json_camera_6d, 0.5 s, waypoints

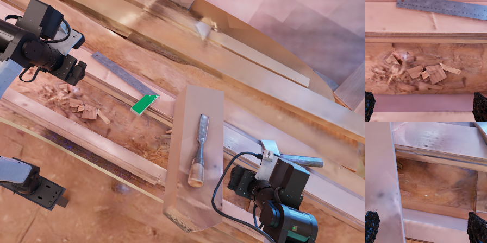R 181 156 693, -8 -14 99, 92 36 12, 81. L -327 -154 699, -1 0 100, 87 49 1, 90. Camera 932, 25 -39 -89
{"right": {"position": [0.181, 0.156, 0.693], "rotation": [0.374, -0.922, -0.098, 0.924, 0.363, 0.120], "gripper": 0.081}, "left": {"position": [-0.327, -0.154, 0.699], "rotation": [0.487, -0.874, 0.004, 0.873, 0.487, 0.010], "gripper": 0.090}}

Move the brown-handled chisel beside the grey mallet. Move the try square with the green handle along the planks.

{"right": {"position": [0.086, 0.135, 0.683], "rotation": [0.383, -0.906, -0.181, 0.910, 0.335, 0.245], "gripper": 0.072}, "left": {"position": [-0.221, -0.151, 0.791], "rotation": [0.538, -0.843, 0.010, 0.842, 0.537, -0.052], "gripper": 0.081}}
